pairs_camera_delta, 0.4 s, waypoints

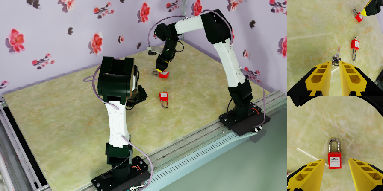R 97 -146 1643, -24 71 66, 37 -56 74, 56. L -25 19 1378, 20 23 95, 88 -46 -8, 17. Camera 900, 0 -81 -59

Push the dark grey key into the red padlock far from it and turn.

R: position x=-5 y=+27 z=+16 rotation rx=-1.5 ry=+0.6 rz=-1.0 grip=+1 | L: grip=-17
